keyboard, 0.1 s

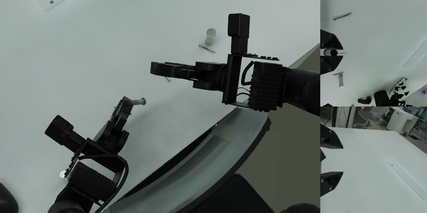R 6 790 297, -78 53 33, 62 74 27, 46. L -85 870 234, 20 57 79, 54 -74 40, 13. Camera 1002, 0 97 25, 100 0 0

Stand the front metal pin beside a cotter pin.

R> a5 f4 s1 k3 e1 j2 L> a2 r1 w4 i1 q2 l3 x13
